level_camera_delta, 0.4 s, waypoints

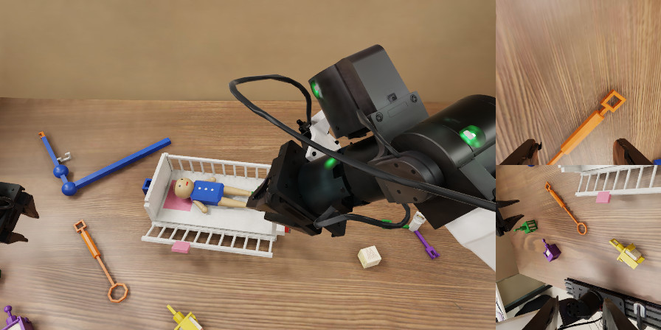R 5 385 229, -64 74 20, 72 67 -19, 26. L -440 596 318, 8 98 17, 19 -18 97, 40. Camera 703, -3 80 61, 100 4 0

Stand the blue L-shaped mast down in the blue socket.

R500500500500500500499 L507520609495441462499
